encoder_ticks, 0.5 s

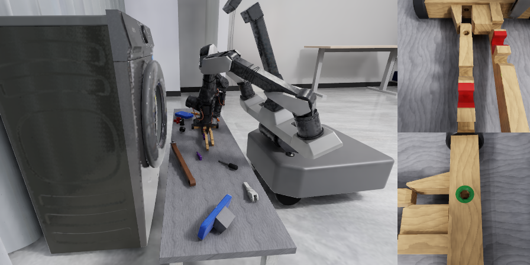R joints 36 129 -16 -60 -17 32, 213 -182 321, 27 9 -96, -6 -99 -11, 21. L joints -45 137 -80 1 -4 53, 285 -27 337, -3 -41 -91, -100 5 0, 11. Camera 451 1023 770, -12 -92 -37, -99 13 -1
2456,3515,1871,1362,1859,2417,21,1535,3601,1134,2062,2000,2653,11

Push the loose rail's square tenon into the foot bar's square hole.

2456,3515,1871,1362,1859,2417,0,1524,3615,1107,2074,2006,2645,0
